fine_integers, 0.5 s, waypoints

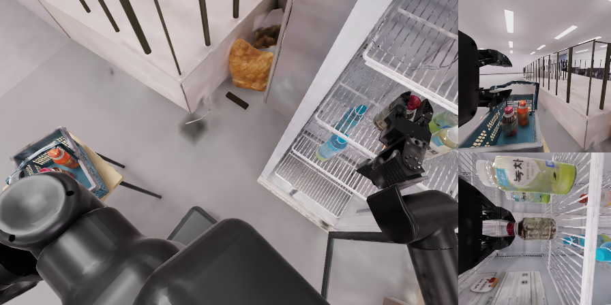R 663 -108 418, 97 11 -21, -12 99 0, 36. L -133 578 283, 34 93 -16, -5 -15 -99, 59. Camera 123 51 937, 24 20 -95, 64 -77 0
66276,-10798,41768,-1075,17775,811,3570,-13276,57767,28262,-17137,2981,-2658,5852

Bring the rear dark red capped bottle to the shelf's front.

66142,-10799,40753,-1083,17809,808,5572,-13288,57762,28277,-17133,2980,-2665,6004
